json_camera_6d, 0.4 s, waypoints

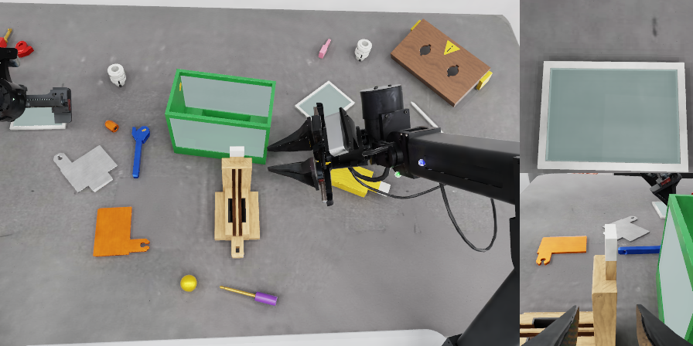R 24 -22 681, -98 12 17, -2 -89 46, 32. L -420 -114 791, -7 -3 100, 100 -4 7, 113. Camera 704, 5 -46 -89
{"right": {"position": [0.024, -0.022, 0.681], "rotation": [-0.208, -0.447, -0.870, -0.022, -0.887, 0.462], "gripper": 0.032}, "left": {"position": [-0.420, -0.114, 0.791], "rotation": [-0.034, -0.999, -0.035, 0.997, -0.037, 0.066], "gripper": 0.113}}

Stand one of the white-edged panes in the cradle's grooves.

{"right": {"position": [0.025, -0.022, 0.681], "rotation": [-0.208, -0.447, -0.870, -0.022, -0.887, 0.461], "gripper": 0.033}, "left": {"position": [-0.422, -0.116, 0.818], "rotation": [-0.032, -0.999, -0.044, 0.997, -0.035, 0.065], "gripper": 0.113}}
